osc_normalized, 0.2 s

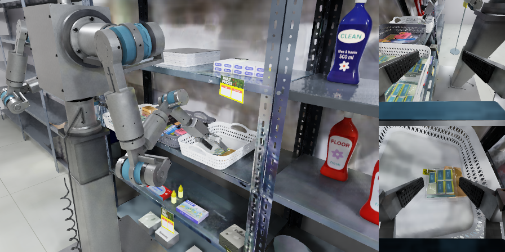R 467 -299 33, 68 -19 -70, 2 -96 28, 79. L 202 219 112, 11 -89 -45, -99 -12 0, 93. Camera -352 -954 551, 65 67 -37, 72 -69 1

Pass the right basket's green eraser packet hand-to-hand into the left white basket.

[0.002, 0.002, -0.009, 0.000, 0.000, 0.000, -0.72, 0.000, 0.000, 0.000, 0.000, 0.000, 0.000, -0.99]
